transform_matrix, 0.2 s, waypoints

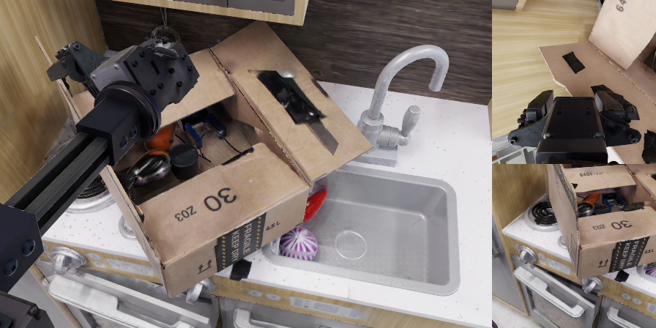R 349 101 242, 22 78 -59, -15 -57 -81, 53. Camera 27 -161 624, 58 15 -80, 26 -97 0
matrix: 0.964 -0.154 0.215 0.349 -0.265 -0.567 0.780 0.101 0.002 -0.809 -0.588 0.242; gripper: 0.053

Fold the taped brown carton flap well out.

matrix: 0.949 -0.178 0.259 0.333 -0.314 -0.554 0.771 0.119 0.006 -0.813 -0.582 0.244
